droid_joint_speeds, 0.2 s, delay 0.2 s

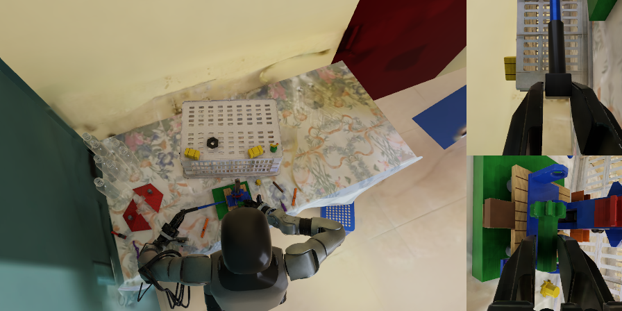R joints -46 -54 74 -26 -11 30 5, 251 -27 89, 52 60 -62, 70 12 70, 15. L joints -18 61 -62 44 47 -24 80, 225 230 86, 81 -58 3, 4 1 -100, 20. Camera -43 47 1163, 43 -3 -90, -6 -100 0

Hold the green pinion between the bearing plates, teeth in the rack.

[-0.05, 0.04, -0.02, 0.13, 0.03, -0.09, 0.02, 1.00, 0.02, 0.02, 0.01, -0.06, -0.02, -0.01, -0.02, 1.00]
